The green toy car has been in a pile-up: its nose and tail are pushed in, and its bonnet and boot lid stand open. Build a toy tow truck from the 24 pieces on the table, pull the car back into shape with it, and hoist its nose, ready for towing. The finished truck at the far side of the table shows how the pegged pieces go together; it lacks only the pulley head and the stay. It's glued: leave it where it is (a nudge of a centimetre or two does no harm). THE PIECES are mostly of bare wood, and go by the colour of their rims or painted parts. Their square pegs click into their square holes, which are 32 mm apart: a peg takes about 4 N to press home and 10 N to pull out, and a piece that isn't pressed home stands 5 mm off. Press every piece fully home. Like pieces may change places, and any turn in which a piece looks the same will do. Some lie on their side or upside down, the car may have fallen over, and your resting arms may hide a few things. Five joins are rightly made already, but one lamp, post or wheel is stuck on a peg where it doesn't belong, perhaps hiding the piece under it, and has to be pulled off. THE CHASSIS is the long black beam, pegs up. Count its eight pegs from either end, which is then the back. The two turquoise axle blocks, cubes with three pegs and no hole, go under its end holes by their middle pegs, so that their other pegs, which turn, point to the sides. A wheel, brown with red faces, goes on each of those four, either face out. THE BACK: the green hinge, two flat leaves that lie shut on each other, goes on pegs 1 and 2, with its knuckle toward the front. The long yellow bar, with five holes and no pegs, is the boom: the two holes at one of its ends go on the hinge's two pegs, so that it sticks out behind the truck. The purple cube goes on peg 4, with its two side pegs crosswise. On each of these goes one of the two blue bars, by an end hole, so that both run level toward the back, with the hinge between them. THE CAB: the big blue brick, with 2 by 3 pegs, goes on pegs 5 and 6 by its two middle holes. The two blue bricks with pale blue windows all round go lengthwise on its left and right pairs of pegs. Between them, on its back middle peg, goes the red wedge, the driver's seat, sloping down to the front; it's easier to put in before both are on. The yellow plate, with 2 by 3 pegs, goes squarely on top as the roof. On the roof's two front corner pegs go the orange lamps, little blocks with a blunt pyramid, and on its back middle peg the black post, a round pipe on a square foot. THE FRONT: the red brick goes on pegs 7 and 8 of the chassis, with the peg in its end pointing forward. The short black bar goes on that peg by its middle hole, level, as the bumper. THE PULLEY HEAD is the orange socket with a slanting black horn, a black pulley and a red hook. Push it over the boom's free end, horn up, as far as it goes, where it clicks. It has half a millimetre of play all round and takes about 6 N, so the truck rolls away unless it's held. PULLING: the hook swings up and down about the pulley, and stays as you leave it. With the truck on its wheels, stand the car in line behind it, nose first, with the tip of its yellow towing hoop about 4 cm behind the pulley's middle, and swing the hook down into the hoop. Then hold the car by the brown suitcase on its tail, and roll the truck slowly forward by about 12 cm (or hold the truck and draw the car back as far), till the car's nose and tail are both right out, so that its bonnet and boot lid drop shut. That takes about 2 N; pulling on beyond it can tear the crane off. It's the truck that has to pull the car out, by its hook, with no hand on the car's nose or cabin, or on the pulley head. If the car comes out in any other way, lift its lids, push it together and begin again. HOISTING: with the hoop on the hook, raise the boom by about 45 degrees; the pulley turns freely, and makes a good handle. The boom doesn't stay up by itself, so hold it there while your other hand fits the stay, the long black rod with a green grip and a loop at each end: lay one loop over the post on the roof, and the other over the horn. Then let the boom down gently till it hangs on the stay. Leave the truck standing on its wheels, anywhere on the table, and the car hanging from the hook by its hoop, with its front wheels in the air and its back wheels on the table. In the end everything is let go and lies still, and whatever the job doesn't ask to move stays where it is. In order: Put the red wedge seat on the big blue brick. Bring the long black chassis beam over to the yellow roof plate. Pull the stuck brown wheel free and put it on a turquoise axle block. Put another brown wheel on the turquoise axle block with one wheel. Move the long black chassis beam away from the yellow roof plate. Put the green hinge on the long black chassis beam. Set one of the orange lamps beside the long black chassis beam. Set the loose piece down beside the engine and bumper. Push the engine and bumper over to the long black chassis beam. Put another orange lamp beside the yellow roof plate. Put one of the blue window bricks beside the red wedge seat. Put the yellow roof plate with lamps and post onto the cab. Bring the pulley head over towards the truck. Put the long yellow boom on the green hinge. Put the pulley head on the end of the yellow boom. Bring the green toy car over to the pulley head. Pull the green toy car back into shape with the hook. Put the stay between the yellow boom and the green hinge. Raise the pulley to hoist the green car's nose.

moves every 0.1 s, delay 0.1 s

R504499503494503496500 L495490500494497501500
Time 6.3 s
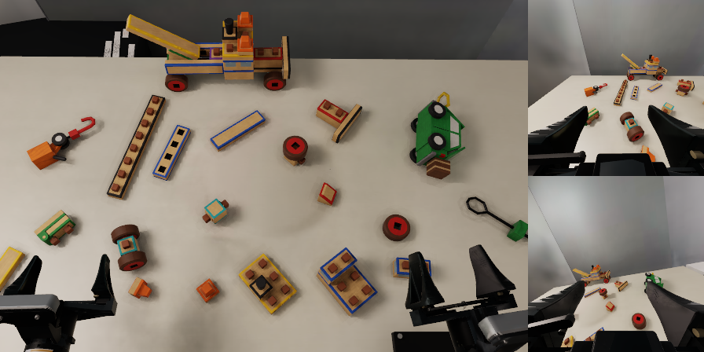C564 R568654296483495598594529518100 L429673298499523597600499502100

R507498505489506492500 L489480501487494501500
R514496508480509487500 L485467502479492501500
R520495510473511482500 L484460503474492500500
R526496510467511481500 L488461503474495498500
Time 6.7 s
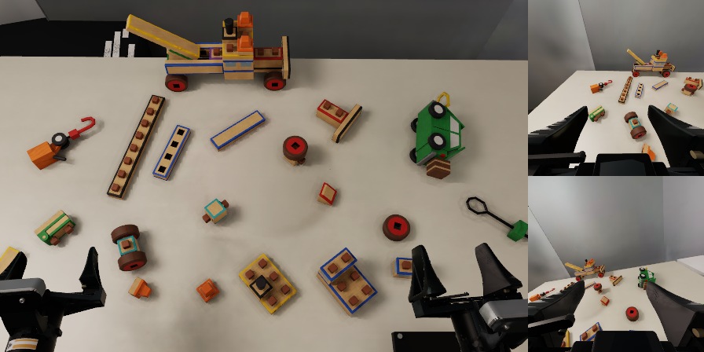C564 R570653298489510599597525508100 L425665299492537593600500508100

R530497508464511482500 L490466503475497497500
R530499504466508486500 L494474503479500497500
R530499501469506490500 L499480503483502496500
R525499499475504494500 L502489502490503497500
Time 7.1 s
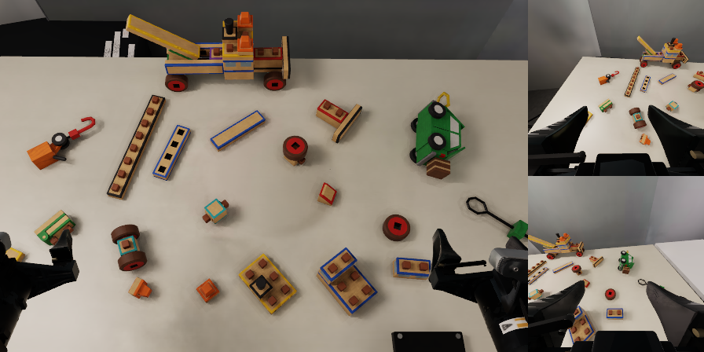C564 R579651300506547588599507490100 L421652300488559580599501514100

R519498498480501497500 L502497501494502498500
R509498499488499499500 L502500501497502499500
R504498499494499500500 L502500501
L502500501
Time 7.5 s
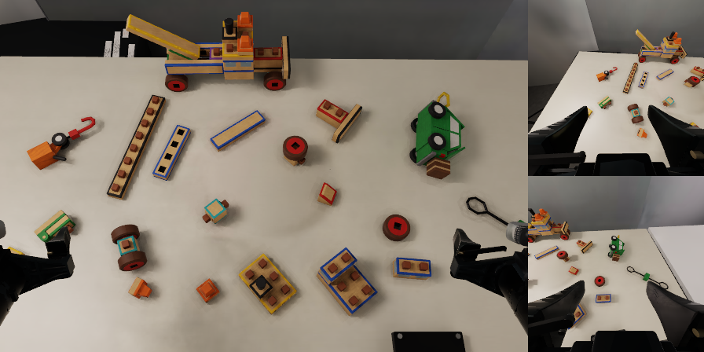C564 R585651300510564576599500486100 L421651300491564576599501512100

R500498501 L501500501
R500498502 L501499501
R501497502
R501498501
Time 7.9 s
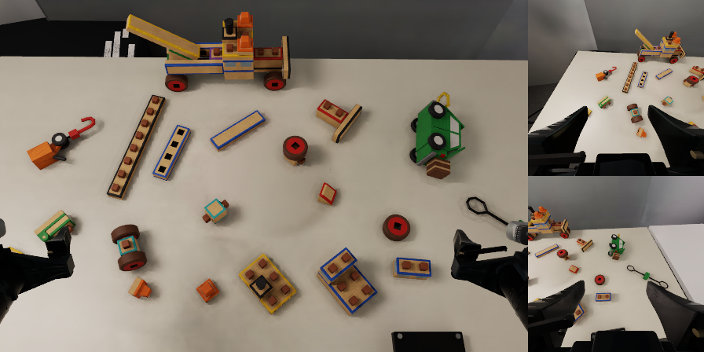C564 R585651300510565575599500487100 L421651300492564576599500511100

hold
hold
hold
hold
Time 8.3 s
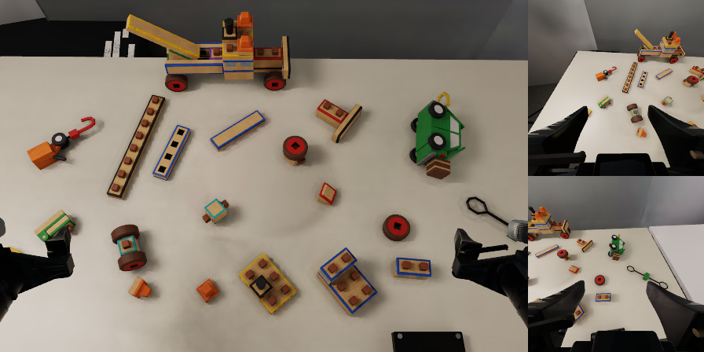C564 R585651300510565575599500487100 L421651300492565576599500511100

R495502510495500506460
R491505520490500511460
R478516531481502518461
R469526536473503520480
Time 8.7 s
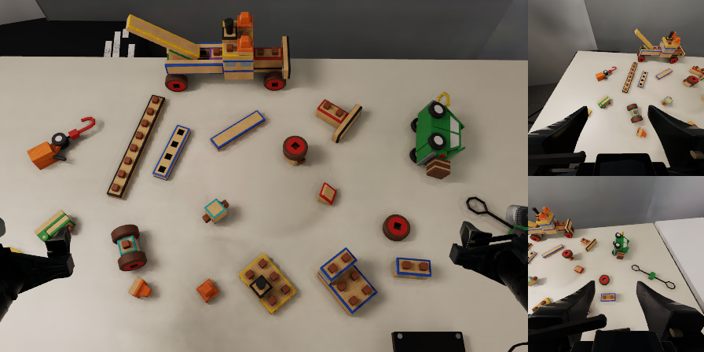C564 R583651304503571571599508488060 L421651300492565576599500511100

R455538536467507517492
R447544534465509512500
R443548531468511504500
R442550529471512498500
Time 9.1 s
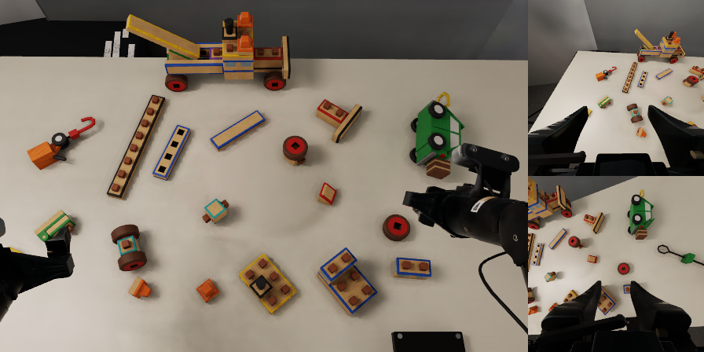C564 R567664318490592539595521477046 L421651300492565576599500511100

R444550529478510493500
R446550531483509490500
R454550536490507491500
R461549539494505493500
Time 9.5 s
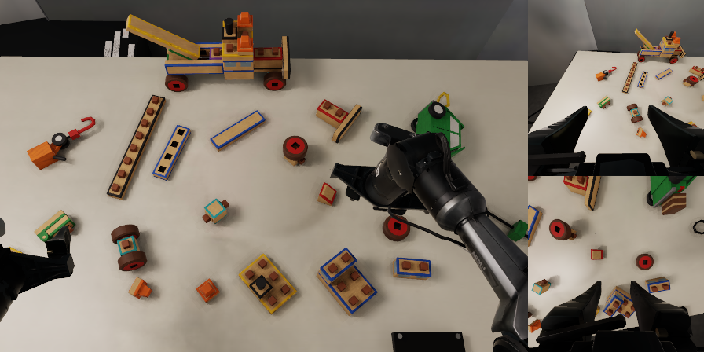C564 R547682328498599513593507464046 L421651300492565576599500511100

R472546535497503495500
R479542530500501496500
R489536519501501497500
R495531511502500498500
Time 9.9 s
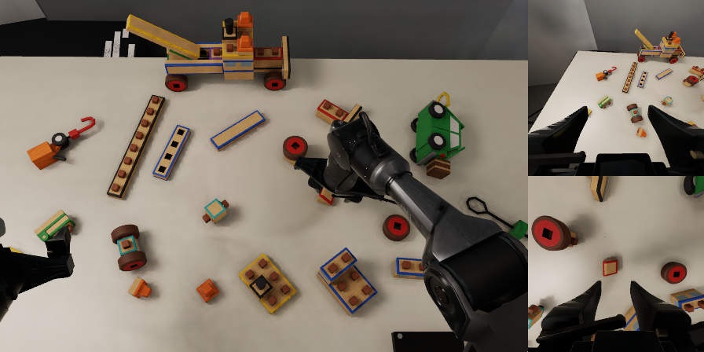C564 R537699339504600506592499461046 L421651300492565576599500511100

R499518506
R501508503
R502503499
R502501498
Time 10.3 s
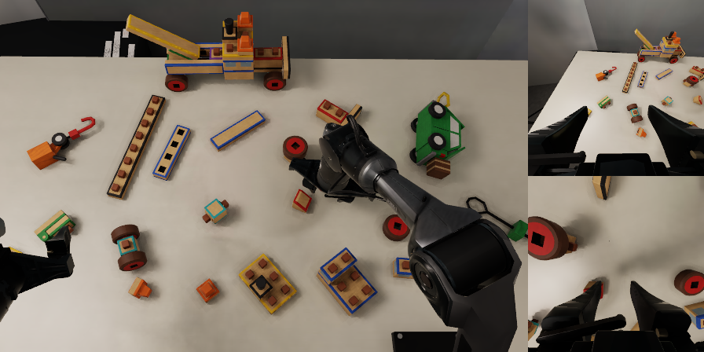C564 R535705341504600508592500461046 L421651300492565576599500511100

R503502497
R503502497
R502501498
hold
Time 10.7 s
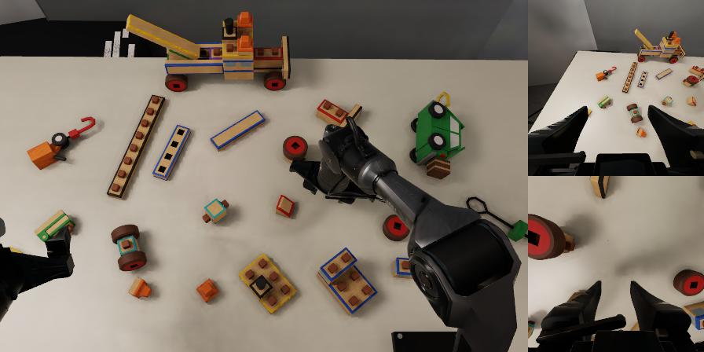C564 R536706341505600508592499461046 L421651300492564576599500511100

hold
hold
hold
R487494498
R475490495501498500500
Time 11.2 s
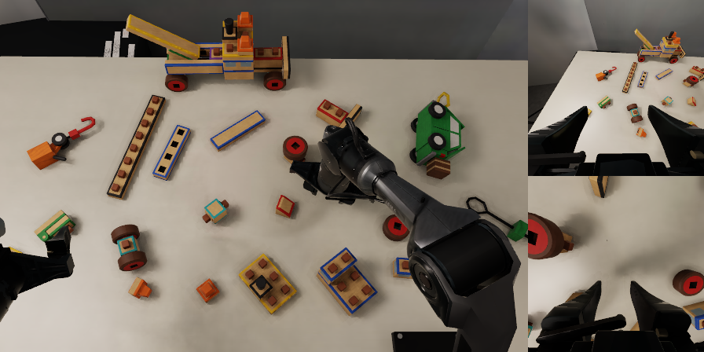C564 R536706341506600508592498461046 L421651300492564576599500511100

R459483490501497501500
R449478486501496501500
R452483485501497501500
R457490484500498501500
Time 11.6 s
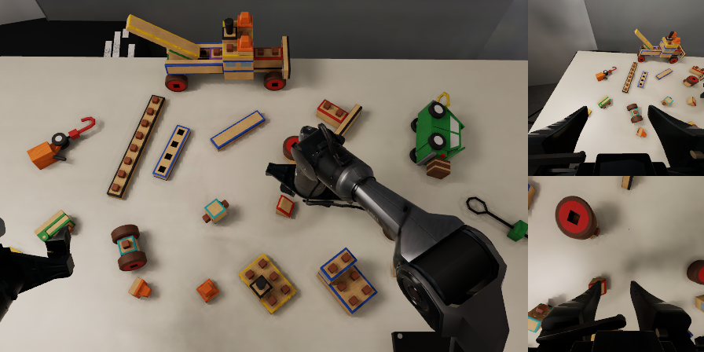C564 R522701337504599511594500465046 L421651300492564576599500511100

R475506491
R490519498
R499517501
R501511502
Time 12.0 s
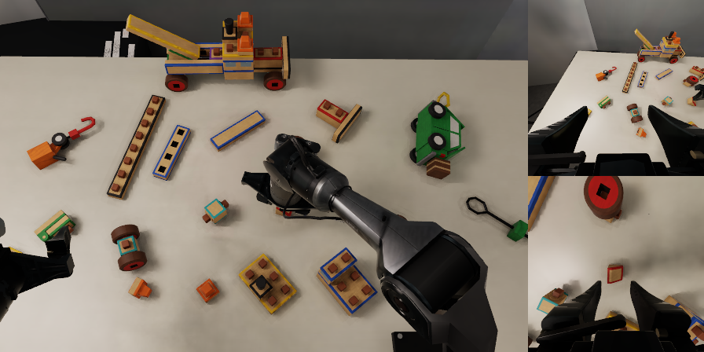C564 R514702334503599511594501467046 L421651300492564576599500511100

R501506501
R501504501
R502504501
R502504501
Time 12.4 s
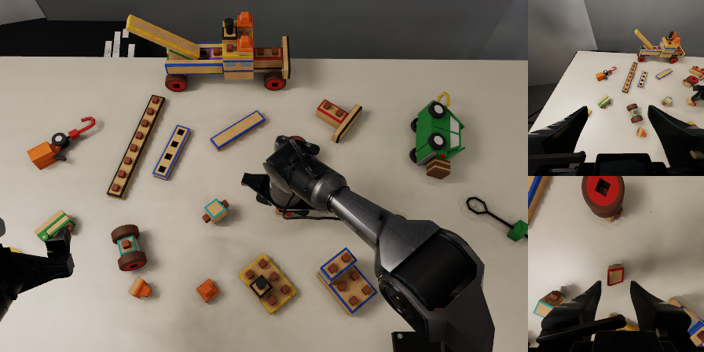C564 R514703334503599511594501467046 L421651300492564576599500511100

R501503501
R501502501
hold
hold
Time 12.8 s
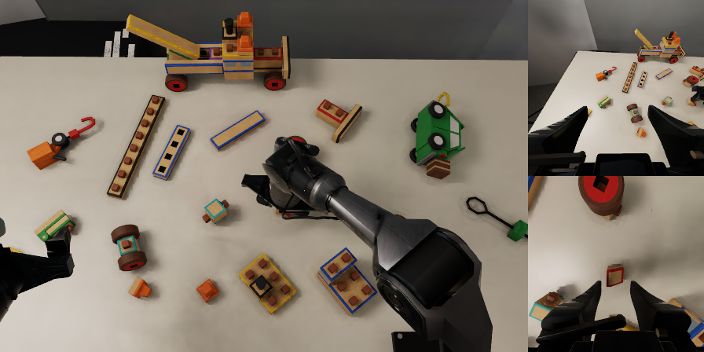C564 R514704334504599510594500466046 L421651300492564576599500511100

hold
R500508502501501500500
R499517503501502500500
R500523503
R501524501
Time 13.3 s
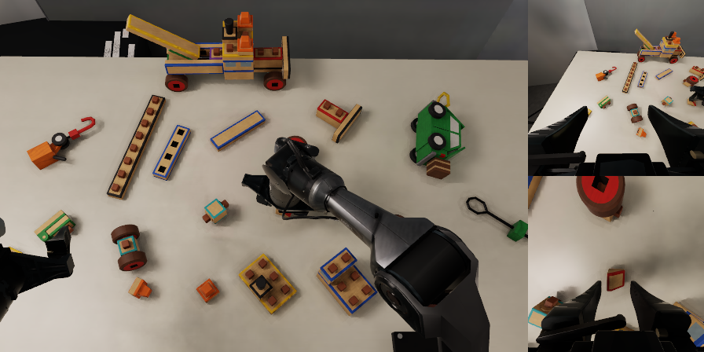C564 R514707335504599511594500465046 L421651300492564576599500511100

R501518500
R500512500
R501506500
R501503499
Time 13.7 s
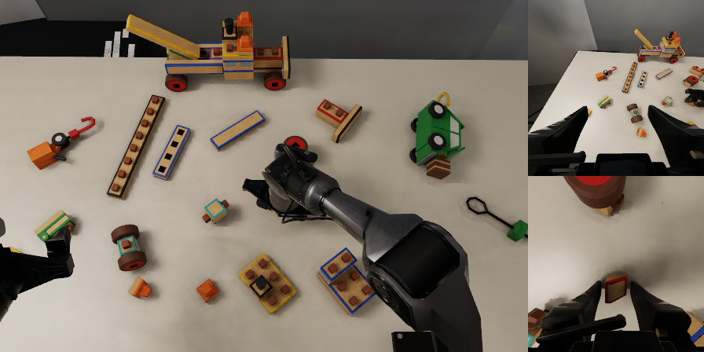C564 R514713335504599511594500465046 L421651300492564576599500511100

R501501499499501500472
R501501499499501500472
R501501499499501499485
R501501498499501500488
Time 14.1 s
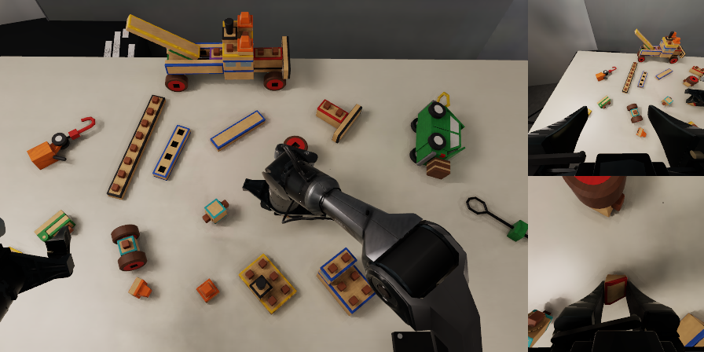C564 R514713336504599511594500465031 L421651300492564576599500511100

R501501498499501500488
R500501499500500500488
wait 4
R501487498
R502474497500498500490
R508458486499489500490
R514445476499481500490
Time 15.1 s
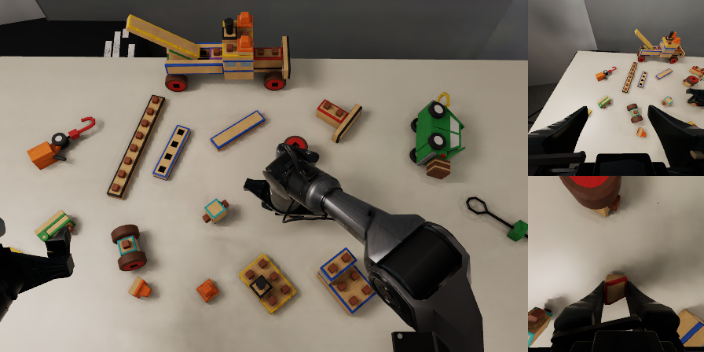C564 R515710335505599510594499465031 L421651300492565576599500511100

R522444460499470501490
R529449449499463501490
R533464440499458501490
R535476437500456501490
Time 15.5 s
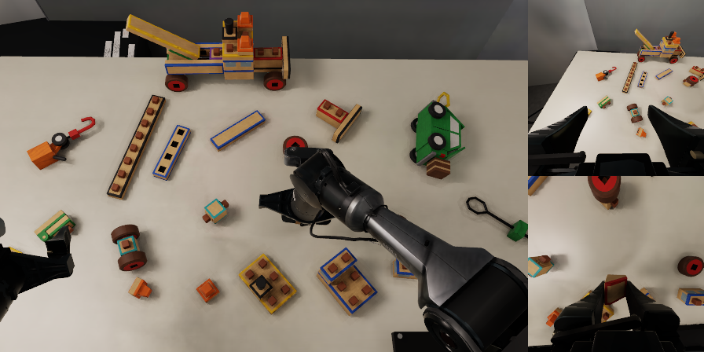C564 R523693322501599510600499497031 L421651300492565576599500511100

R534493438501458501490
R532504442502460502490
R526512453503466503490
R520515462503471503490
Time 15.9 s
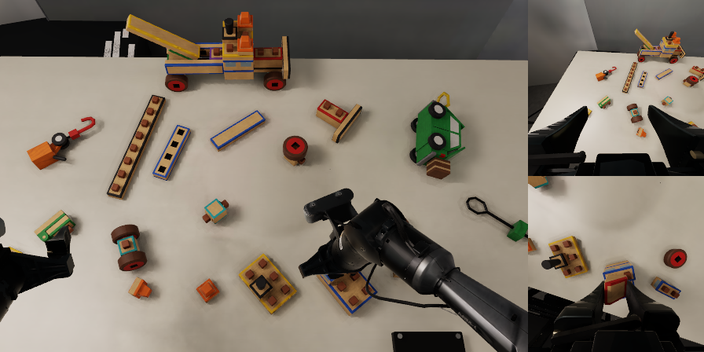C564 R537691300497600507591499541031 L421651300492565576599500511100

R510518479503481503490
R502521492503490503490
R496513501503496503490
R494505503503498503490
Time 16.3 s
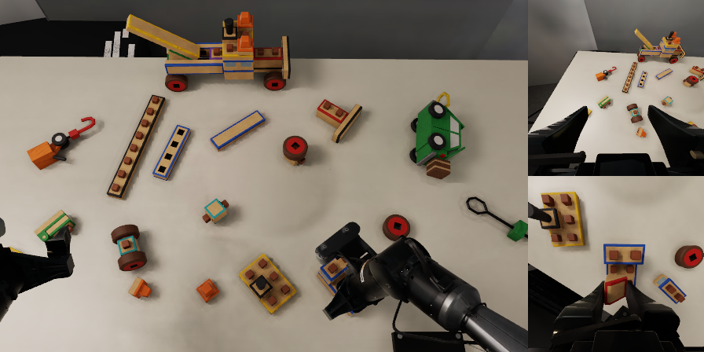C564 R542698292495600507581500559031 L421651300492565576599500511100

R495500503
R495499501
R496499501
R496499501
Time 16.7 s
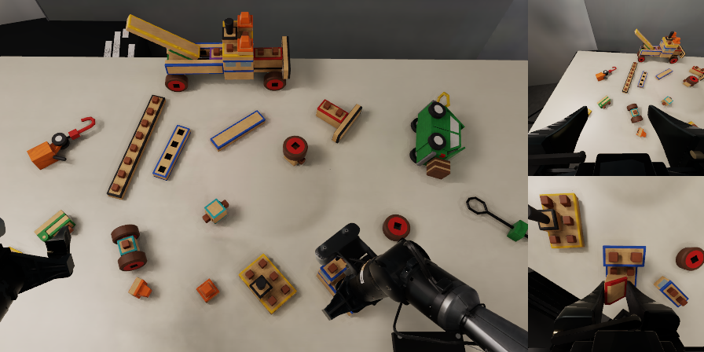C564 R542699292494599509581500559031 L421651300492565576599500511100

R496499501
R497499500
hold
hold
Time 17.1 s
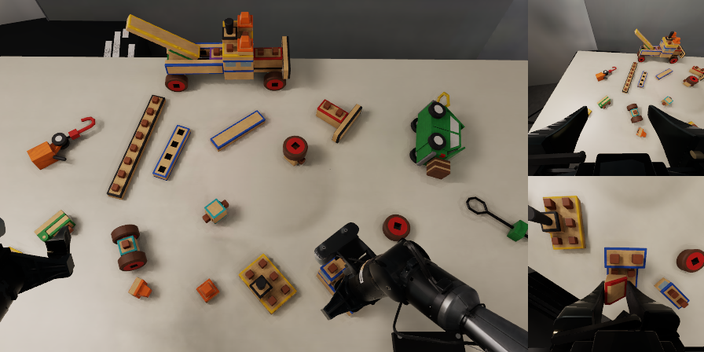C564 R541699292493599509580500560031 L421651300492565576599500511100

hold
R498500502
R496501503
R494501504502500501490
R493501505
R495503505
R497505504
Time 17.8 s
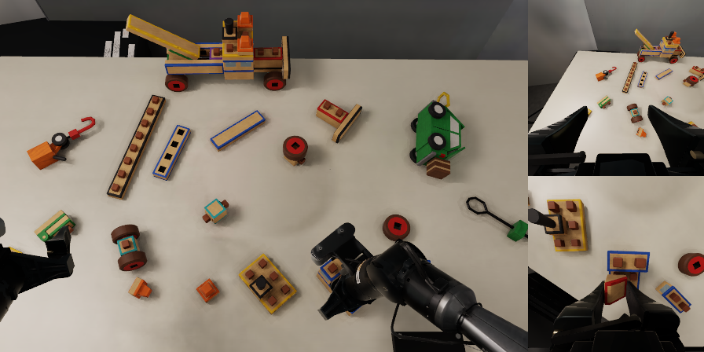C564 R540699293491599510579500561031 L421651300492565576599500511100

R498506504
R498508503
R499506502
R500504501
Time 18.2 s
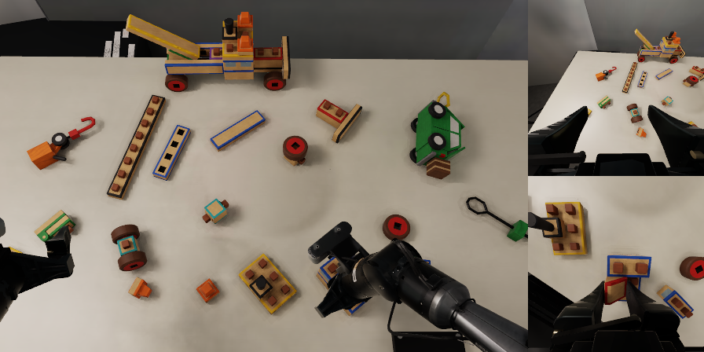C564 R539701294491599511579500561031 L421651300492565576599500511100

R501502501
hold
hold
hold
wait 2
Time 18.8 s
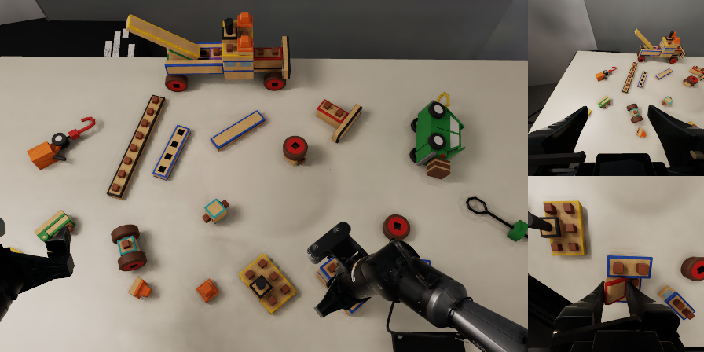C564 R539701294491599511580500561031 L421651300492565576599500511100

hold
hold
R501501499
R501503499498500499490
R501502499
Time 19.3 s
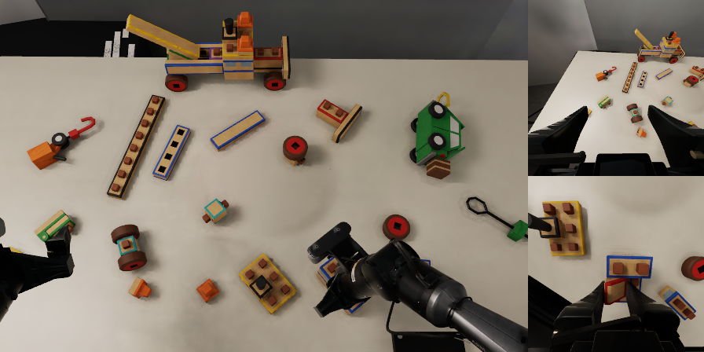C564 R539702294491599511580500560031 L421651300492565576599500511100

hold
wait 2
R500501501
R501503501499499499490
R501502501
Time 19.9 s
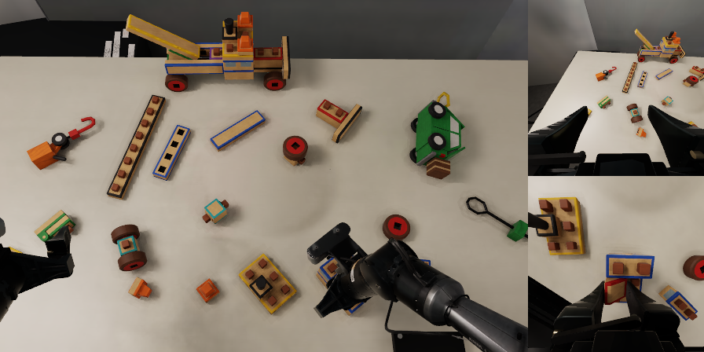C564 R539702294492599510580500560031 L421651300492565576599500511100

R501502501
hold
hold
hold
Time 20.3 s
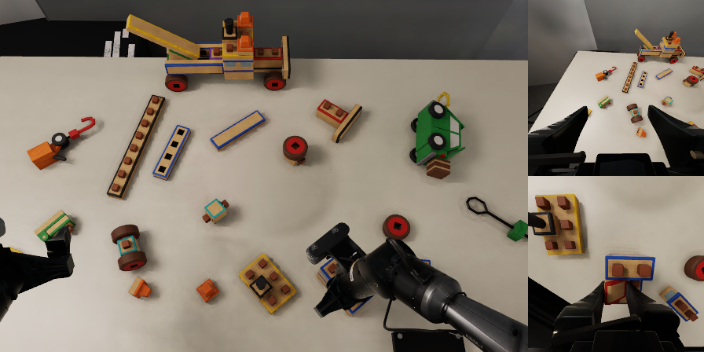C564 R539703294493599509580500561031 L421651300492565576599500511100

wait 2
R500499500
R503505496498501499490
R506512492496501497490
R508517489495501496490
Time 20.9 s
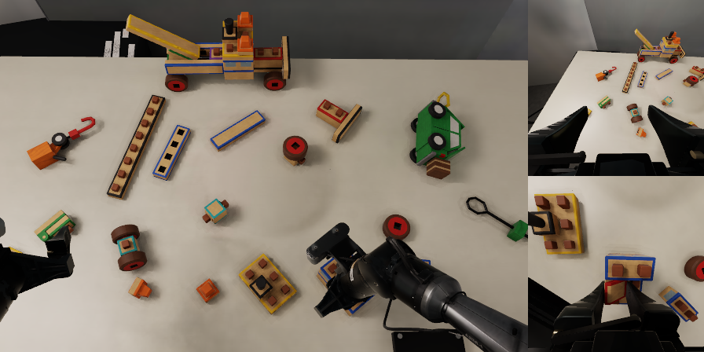C564 R539704294493599508579500561031 L421651300492565576599500511100

R510519486495500496490
R510518486495500496490
R509514487495500497490
R508513488496500497490
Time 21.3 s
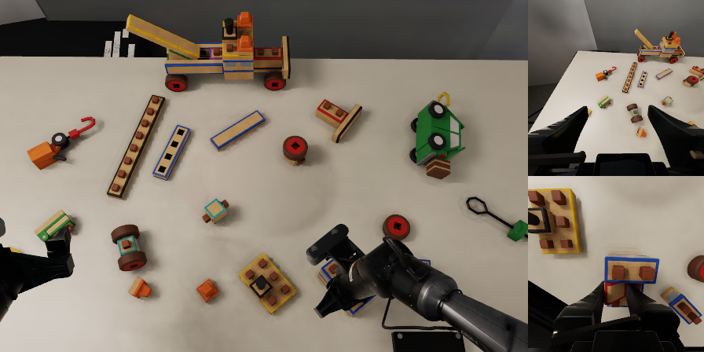C564 R539705294494599508579500561031 L421651300492565576599500511100

R508513488496500497490
R504507494498501498490
R500502499500500500490
R499501500500500501490
R498500501501500501490
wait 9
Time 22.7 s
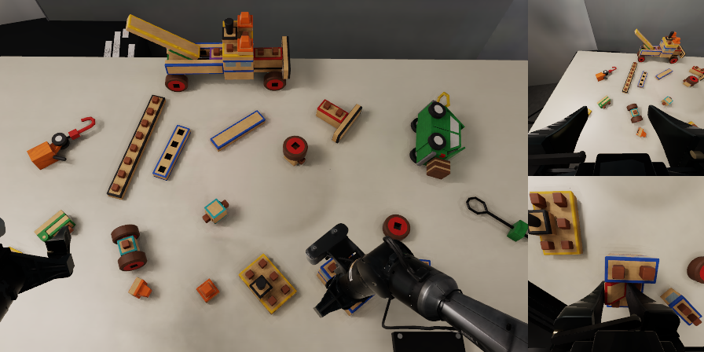C564 R539705294493599509579500561031 L421651300492565576599500511100

hold
hold
R501499499499500499514 L499497513498502500460
R502499499499500499506 L499493526496504500460
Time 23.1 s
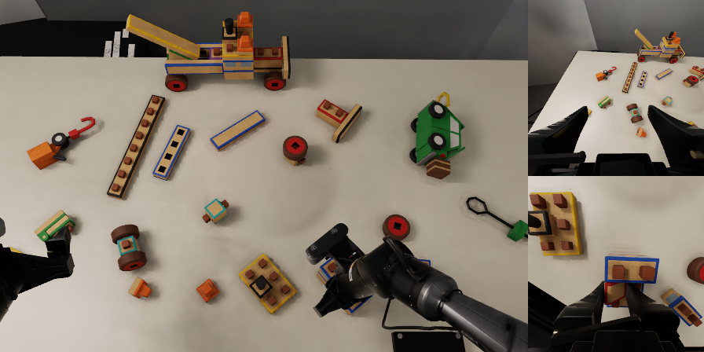C564 R539705294493599509579500561032 L421650301492565576599500511093

R502499499 L501495545494507500461
R502499499 L502498558493509500480
R502485498 L505508569492510502493
R502471497 L508515574491511502500
